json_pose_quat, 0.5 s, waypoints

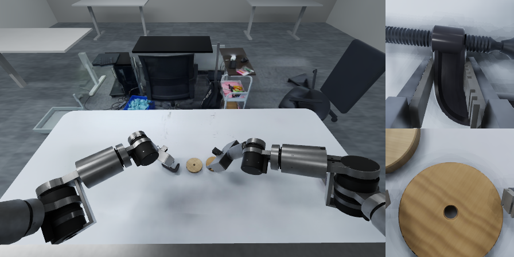R 512 -107 32, 32 39 -86, 78 -63 0, 78. L 527 132 14, 28 -19 -94, -53 -85 1, 19. Base. Camera 81 -3 735, 68 -1 -73, -1 -100 0
{"right": {"position": [0.512, -0.107, 0.032], "rotation": [0.113, -0.871, -0.416, -0.236], "gripper": 0.078}, "left": {"position": [0.527, 0.132, 0.014], "rotation": [0.052, 0.948, -0.268, 0.163], "gripper": 0.019}, "base": [0.000, 0.000, 0.000]}

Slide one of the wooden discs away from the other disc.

{"right": {"position": [0.523, -0.096, 0.033], "rotation": [0.114, -0.872, -0.415, -0.235]}, "left": {"rotation": [0.053, 0.948, -0.268, 0.163], "gripper": 0.000}}
